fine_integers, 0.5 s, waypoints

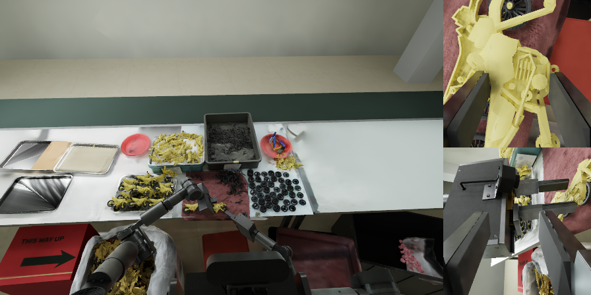R 456 -13 151, 71 68 -17, 2 -26 -97, 28. L 540 63 66, 6 -38 -92, -98 -20 2, 34. Camera -98 61 1214, 69 -4 -72, -5 -100 1
45648,-1300,15087,-17199,5325,-7286,2788,53962,6334,6572,22020,-17990,4272,3441

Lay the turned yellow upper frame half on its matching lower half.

45879,-1392,15255,-17164,5309,-7333,2838,55099,5549,5321,20513,-19742,3974,2972
